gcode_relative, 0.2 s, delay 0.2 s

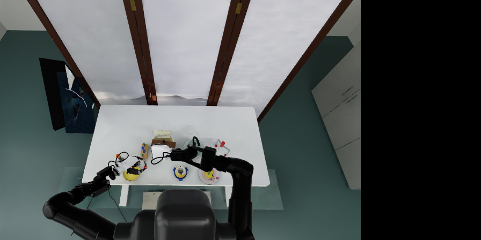R 389 86 210, 0 -1 -100, 0 100 -1, 26, tips -53 127 178, -58 175 195, -58 128 143, -77 133 132, -96 140 122. L 349 184 114, -16 -84 -51, 97 -24 9, 14, tips 38 119 197, 41 171 209, 43 126 150, 64 130 145, 85 133 139. Camera 22 -6 1269, 49 -1 -87, 0 -100 1

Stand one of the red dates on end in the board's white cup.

T1 G91 G1 X-0.1 Y-0.4 Z-0.9 A0.0 B0.0 C0.0 S23.7
T2 G91 G1 X4.1 Y-22.9 Z14.1 A-9.8 B6.1 C8.4 S0.0
